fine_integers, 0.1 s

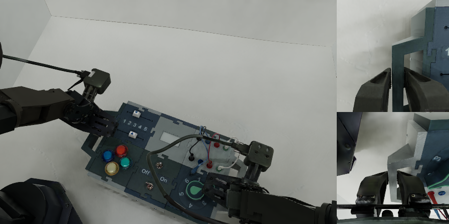R 98 -163 122, 25 -9 -97, 30 95 -1, 14. L 231 193 118, 20 -7 -98, -28 -96 1, 14. Camera -22 -22 750, 45 5 -89, 12 -99 0
9813,-16299,12169,4379,28483,-723,1435,23130,19290,11800,30520,-4342,3305,1422

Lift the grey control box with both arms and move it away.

9986,-15946,12664,4417,28413,-603,0,24093,19364,12604,30474,-4516,3728,0
